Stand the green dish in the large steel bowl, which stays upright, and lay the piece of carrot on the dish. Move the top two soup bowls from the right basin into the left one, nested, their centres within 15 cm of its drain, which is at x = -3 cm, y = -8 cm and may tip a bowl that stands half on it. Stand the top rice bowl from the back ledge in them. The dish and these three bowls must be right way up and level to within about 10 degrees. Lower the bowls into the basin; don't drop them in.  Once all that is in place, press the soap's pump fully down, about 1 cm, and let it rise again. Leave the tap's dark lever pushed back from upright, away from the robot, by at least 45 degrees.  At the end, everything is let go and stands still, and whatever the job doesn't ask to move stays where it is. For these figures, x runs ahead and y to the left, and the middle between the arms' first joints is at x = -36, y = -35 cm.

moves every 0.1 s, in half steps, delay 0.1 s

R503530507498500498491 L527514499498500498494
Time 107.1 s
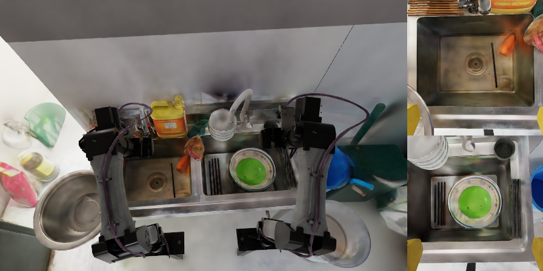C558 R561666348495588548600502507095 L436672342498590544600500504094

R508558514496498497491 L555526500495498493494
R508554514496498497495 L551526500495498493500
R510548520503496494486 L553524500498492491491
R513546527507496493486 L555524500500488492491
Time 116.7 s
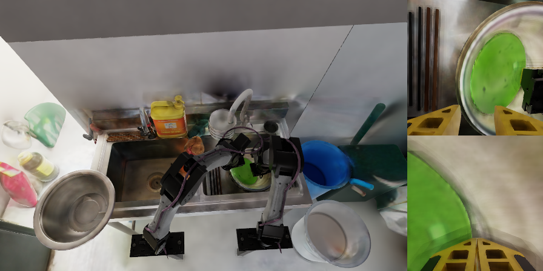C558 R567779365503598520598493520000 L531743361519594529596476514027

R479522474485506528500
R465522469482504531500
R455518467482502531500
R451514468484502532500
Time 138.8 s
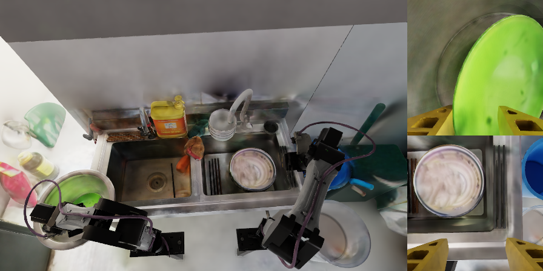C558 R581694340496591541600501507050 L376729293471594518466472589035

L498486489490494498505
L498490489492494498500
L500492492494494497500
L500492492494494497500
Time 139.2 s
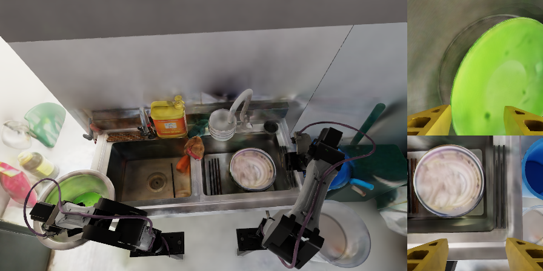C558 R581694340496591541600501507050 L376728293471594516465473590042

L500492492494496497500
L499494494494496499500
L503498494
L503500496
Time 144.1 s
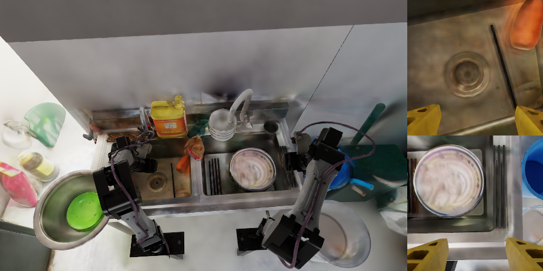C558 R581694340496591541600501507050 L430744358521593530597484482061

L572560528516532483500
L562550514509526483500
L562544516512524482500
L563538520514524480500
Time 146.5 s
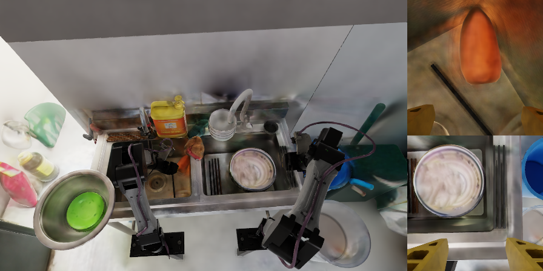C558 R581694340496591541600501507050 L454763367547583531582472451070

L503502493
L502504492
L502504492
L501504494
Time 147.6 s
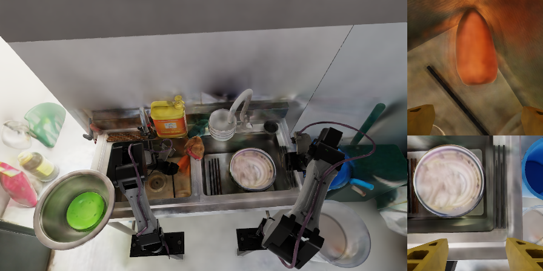C558 R581694340496591541600501507050 L455764367548582530581470450070

L532562522502496511500
L527562528504494511500
L510542532506490509500
L503530537506490509500
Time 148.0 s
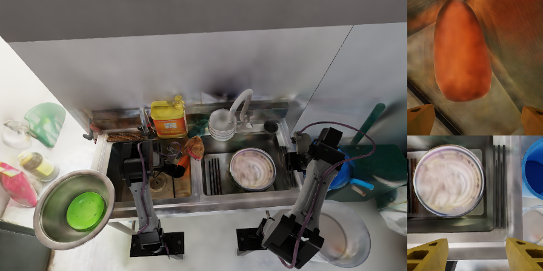C558 R581694340496591541600501507050 L463775367547584526580471448070

L499522538509490508500
L501520539509492508500
L500512535507494505500
L498508534507494505500
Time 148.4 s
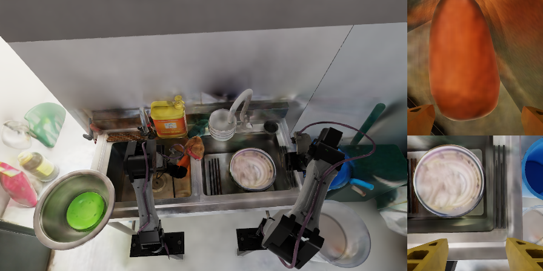C558 R581694340496591541600501507050 L463779368546585528582472450070

L496506534507494505500
L498510532507494505500
L499512528505496505500
L501512529505496505500
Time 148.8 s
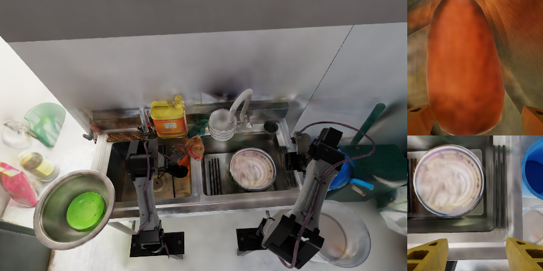C558 R581694340496591541600501507050 L464781370545585528582473450070

L499508528506496503500
L497504526506494503500
L495498524506496503500
L495496524506496503500
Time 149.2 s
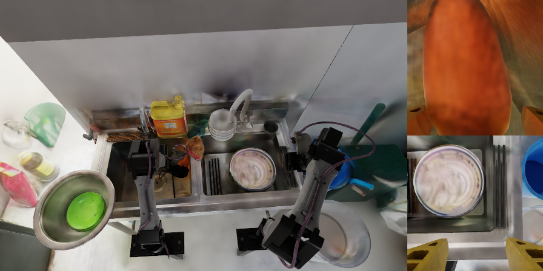C558 R581694340496591541600501507050 L465783370545585528582473450070

L495496524506496503500
L495496524506496503500
L495496517506496503500
L496498509
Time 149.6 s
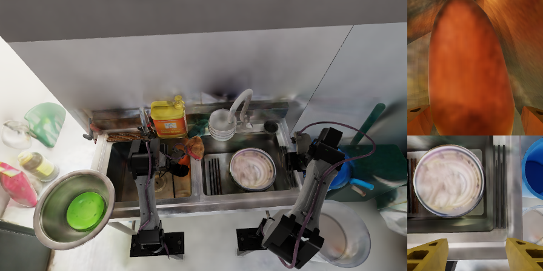C558 R581694340496591541600501507050 L465782373544584531583474450070

L495500503
hold
hold
hold
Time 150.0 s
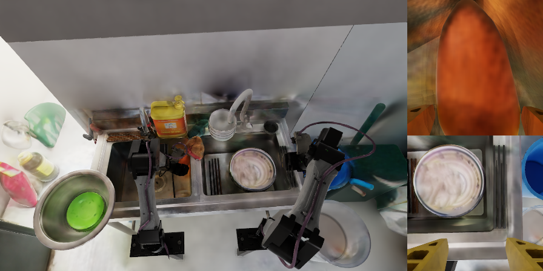C558 R581694340496591541600501507050 L464782374543584532584476451070

L500500498498500500460
L500500498498500500460
L500500498500500500460
L500500498500500500460
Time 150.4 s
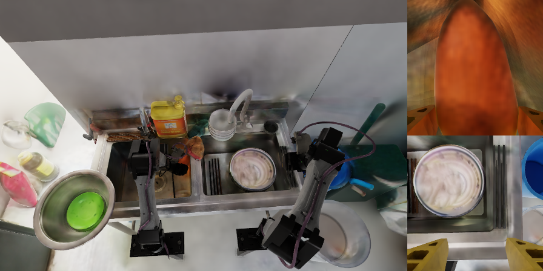C558 R581694340496591541600501507050 L464782374543584532584476451060

L500500498498500500460
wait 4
L490474490
L477448481
L465416469
L451386470504500503490
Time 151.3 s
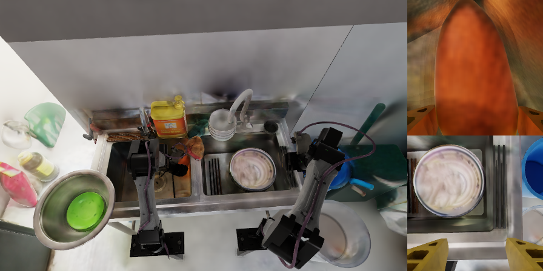C558 R581694340496591541600501507050 L463780371543585529584474452060

L433374475507498505490
L422380469507498507490
L409396456502494511490
L401408444495492513490
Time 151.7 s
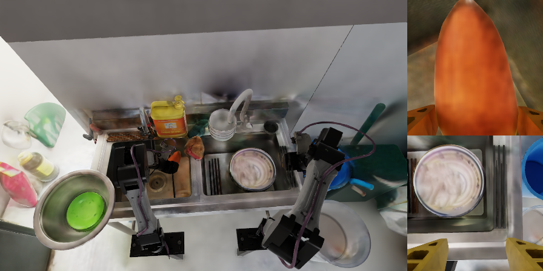C558 R581694340496591541600501507050 L452762368539586534587478456060

L397412440493490515490
L397412440495492515490
L402402447497488516490
L405390455499486516490
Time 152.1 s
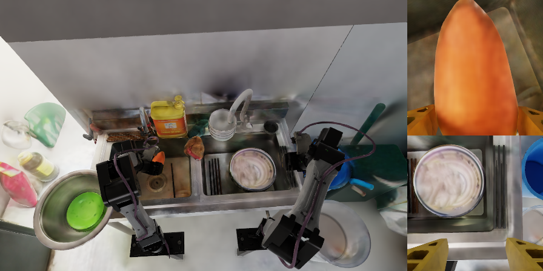C558 R581694340496591541600501507050 L434749359530589534592482465060

L423370465503478517490
L439356470505472515490
L459348472508464514490
L468346476508458512490
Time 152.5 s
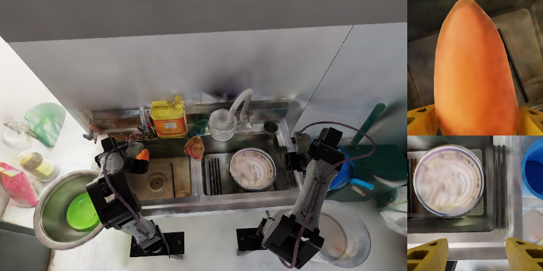C558 R581694340496591541600501507050 L422731354518591538597490477060

L471348472508452510490
L469348470509448508490
L453362450507450507490
L437374433507452507490
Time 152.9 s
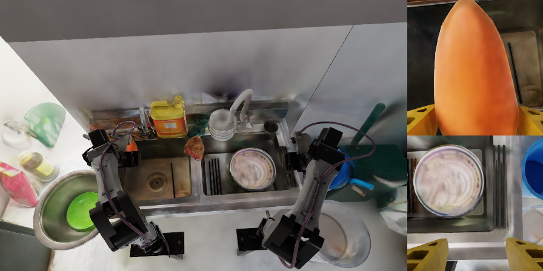C558 R581694340496591541600501507050 L416705351502589546600497501060

L432416420503464505490
L438448417503478505490
L446470422501490504490
L467474449505500505490
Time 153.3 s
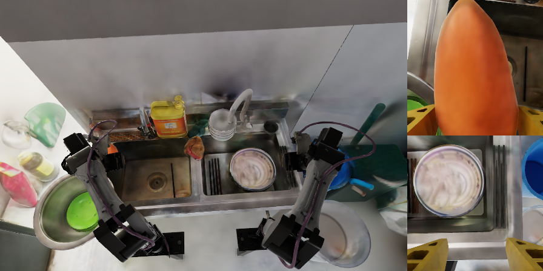C558 R581694340496591541600501507050 L404697337492590544598498522060

L470474456509506506490
L464472456511510506490
L452472444513508507490
L463472460511510508490
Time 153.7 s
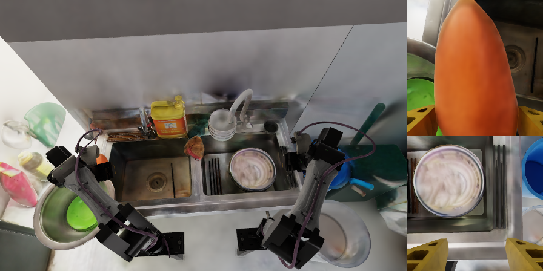C558 R581694340496591541600501507050 L398697329492590543597497524060

L464474465511512508490
L460478462511514508490
L450482452511512506490
L460484462509510506490
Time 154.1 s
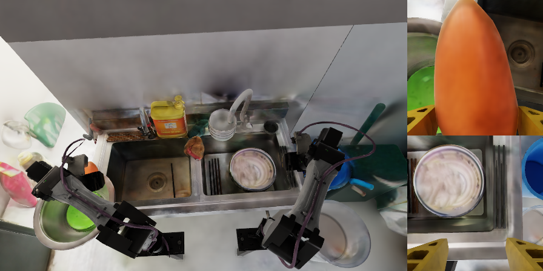C558 R581694340496591541600501507050 L390697318491590543597497526060

L462484466509512506490
L460484462511512506490
L449486449511510506490
L460486462509510506490
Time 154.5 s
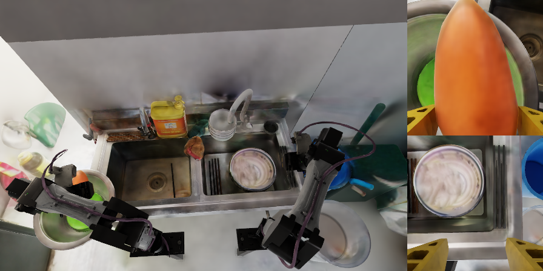C558 R581694340496591541600501507050 L382697309491590544596497526060

L468506474506508501490
L475520479505506495490
L474530479505504493490
L472528476505500493490
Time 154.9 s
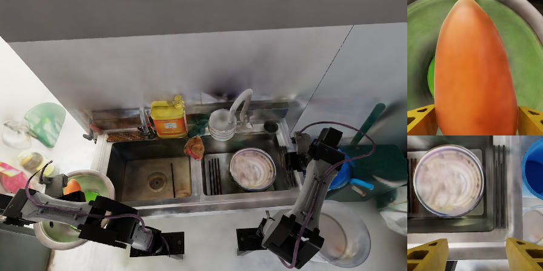C558 R581694340496591541600501507050 L378701303495590542596494526060

L481508490506502499490
L486504499506502501490
L489504504506502501490
L487510502504500501490
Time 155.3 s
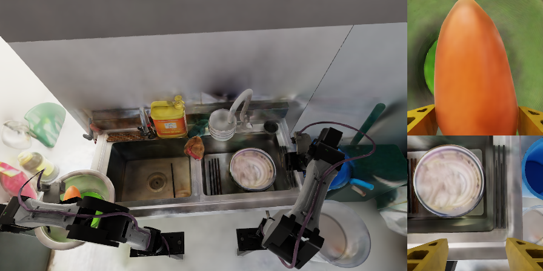C558 R581694340496591541600501507050 L376706300499591541596488527060

L487512502504500499490
L490512500504498499490
L492512498
L494514497502498498490
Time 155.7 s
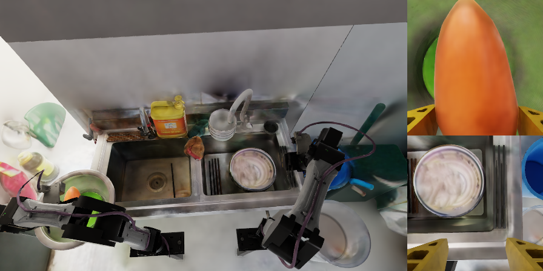C558 R581694340496591541600501507050 L374709300501591541595487528060

L496516497503498496490
L498514498
L500510498
L500504498
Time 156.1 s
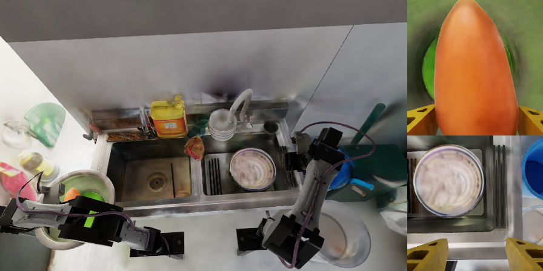C558 R581694340496591541600501507050 L374711300502591541595485528060

hold
hold
L502526498
L502548500
L502564502
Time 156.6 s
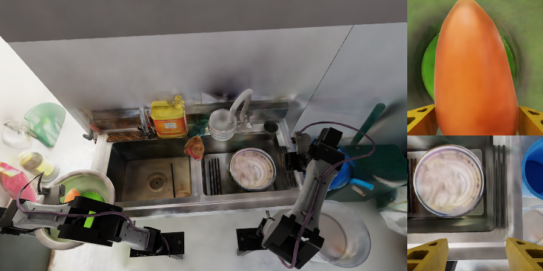C558 R581694340496591541600501507050 L375715299503591541594484529060

L493560505
L487550506503500507490
L485532505503500507490
L487526506503500507490
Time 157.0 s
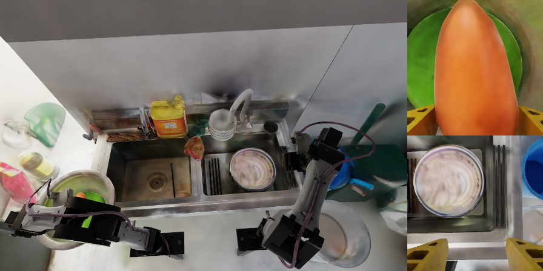C558 R581694340496591541600501507050 L375724299504591541594483529060

L489522504503500505490
L495524505
L497520504
L497516504
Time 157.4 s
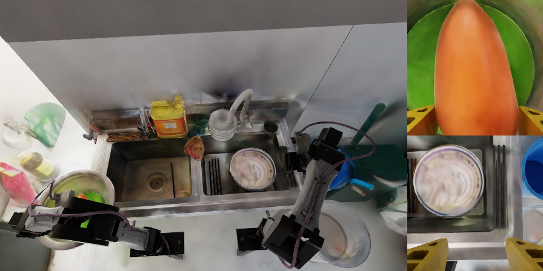C558 R581694340496591541600501507050 L375728299503591541594484529060

L495514503
L497516504
L497518504
L499514504
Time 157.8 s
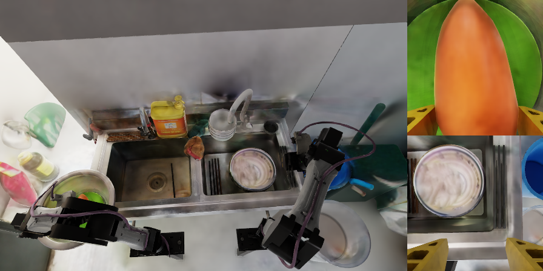C558 R581694340496591541600501507050 L374730299502591541595485529060

L499506504
L499502504
hold
hold
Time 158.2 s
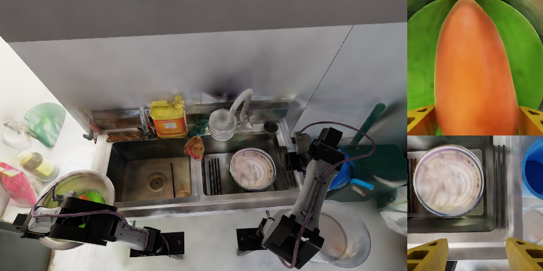C558 R581694340496591541600501507050 L374731299502591541595485529060

L501500504
L501498504502500500517
L501498504502500500517
L501498504502500500515
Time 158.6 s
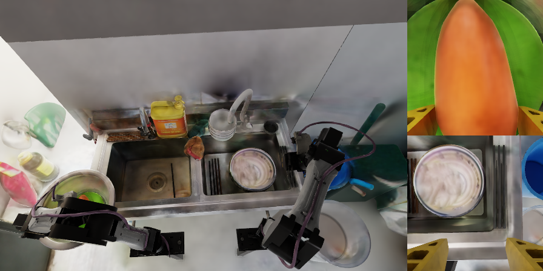C558 R581694340496591541600501507050 L374732299502591541595485529075

hold
hold
hold
hold
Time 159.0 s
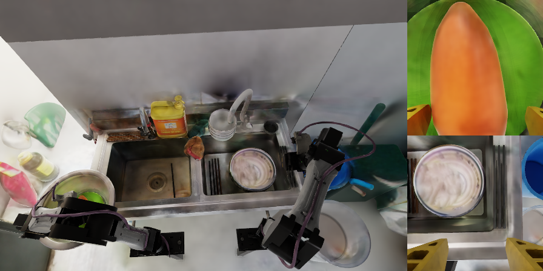C558 R581694340496591541600501507050 L374732300502591542595485529076

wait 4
L499470496498500502506
L498444491493500505506
L499406494488500508506
L499378496483500513500
L516364503477502514500
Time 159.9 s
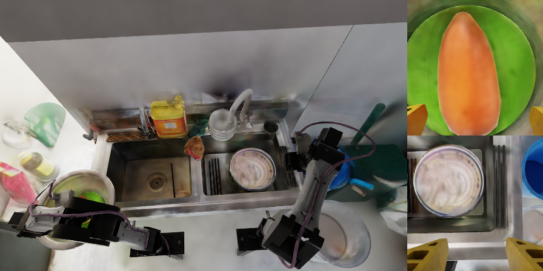C558 R581694340496591541600501507050 L374724300500591541595487529083

L537364509473500511500
L561398514475500503496
L575430514480496498500
L581456511483494495500
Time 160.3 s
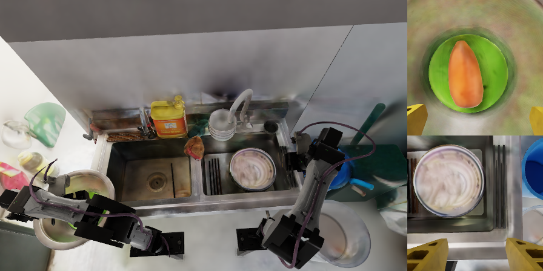C558 R581694340496591541600501507050 L378704305493594534596497526081

L555474502487494495500
L556488505489494494493
L563500510491494494493
L576504519493496495500
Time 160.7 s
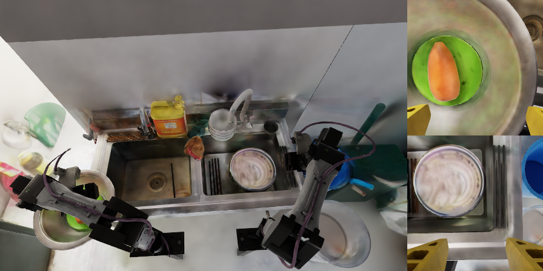C558 R581694340496591541600501507050 L390699309496595531596495526074

L558498515494496497500
L552496514496494499494
L554500516496492497494
L569504523496494497500
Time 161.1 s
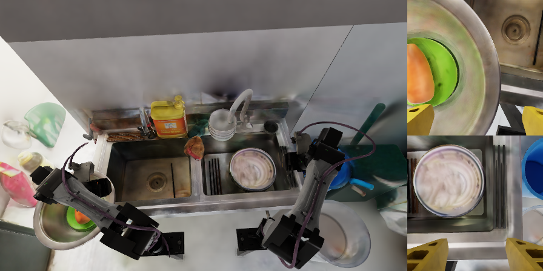C558 R581694340496591541600501507050 L402699314500595532597492525068

L550498518496494499500
L548498517496492501493
L549500520496492499493
L565502525496494499500
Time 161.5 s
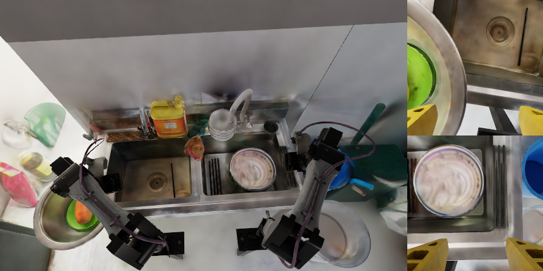C558 R581694340496591541600501507050 L413699319503595532597489523062

L543500518498492502500
L542500516498490502495
L547502521497488504495
L560504528498492502500
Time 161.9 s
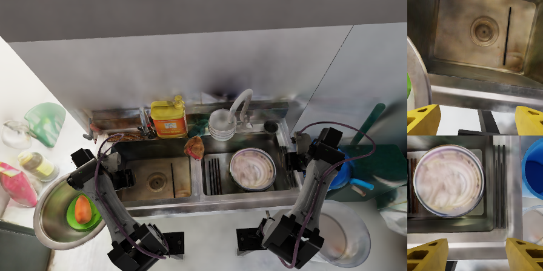C558 R581694340496591541600501507050 L425699323506595532597486522058

L541500522499490504500
L535502521501486504495
L540504524499486506495
L559506530499490504500
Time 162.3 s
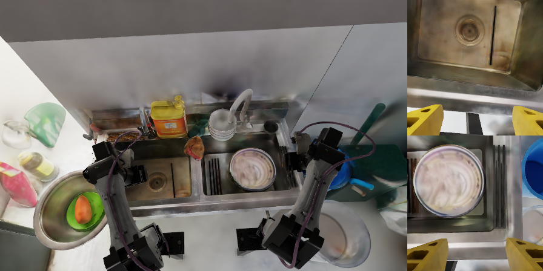C558 R581694340496591541600501507050 L436700326509595531597484521053

L538502524501488506500
L534504523501484504500
L540504526503484505500
L557506531503488505500
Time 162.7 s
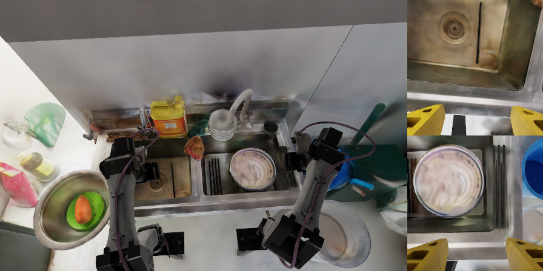C558 R581694340496591541600501507050 L446701329511595530596482521053

L539504528503488505500
L538506528503486505494
L541512530501484506494
L561514534499488504500
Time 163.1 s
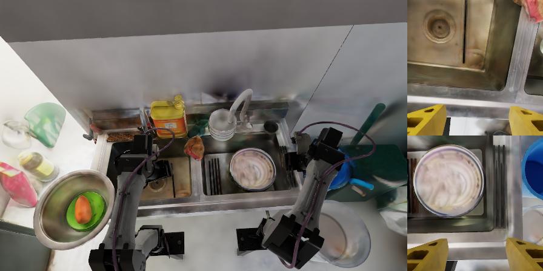C558 R581694340496591541600501507050 L458702332513595529596480520048

L541512530501488504500
L539510532503484505500
L547508533505484505500
L565512535503488505500
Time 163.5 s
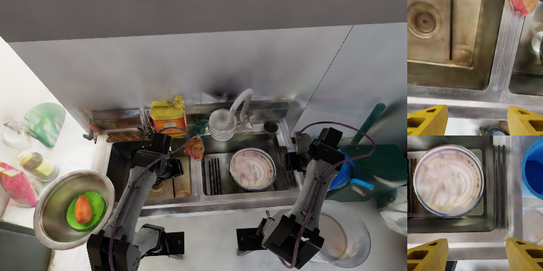C558 R581694340496591541600501507050 L469705333515595526595479522048

L544506535505488505500
L543500539507486503500
L553496545510486502500
L571498546510490502500
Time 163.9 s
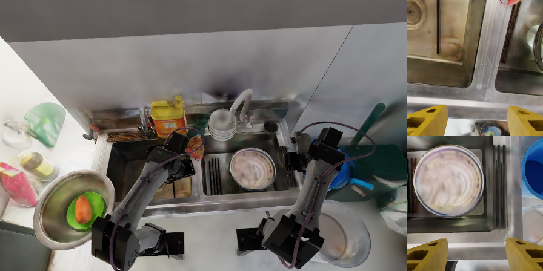C558 R581694340496591541600501507050 L479708334515596522595479524048

L553498541510490502500
L553498543510488502494
L559496544510488500494
L572500548510490500500
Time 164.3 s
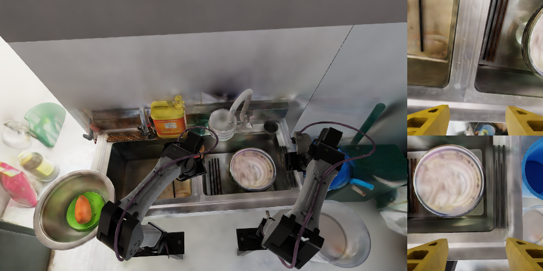C558 R581694340496591541600501507050 L490711336517596520594478525042

L557498541510492500500
L555502541510490500500
L563504543510490500500
L577510547508492500500
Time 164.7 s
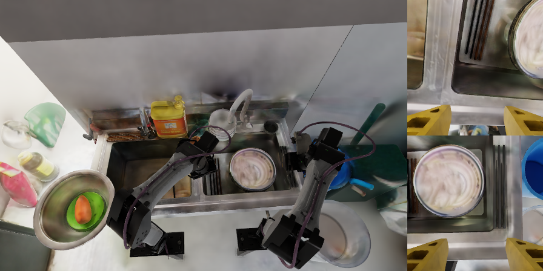C558 R581694340496591541600501507050 L501713338519596519594477526042

L559506542508494502500
L555514543510492500500
L557520543510492500500
L570532550510494500500
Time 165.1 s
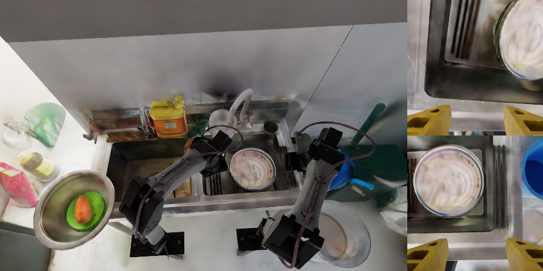C558 R581694340496591541600501507050 L511717341520596518593476528042

L556524545510494500500
L550532548510494500500
L546538549512494500500
L555552555512494500500
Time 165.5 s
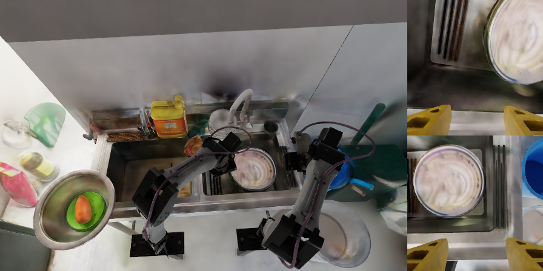C558 R581694340496591541600501507050 L520723344520596517593476528042

L542542549512496502500
L540544548512496500500
L537542552514496501500
L537548554514496501500
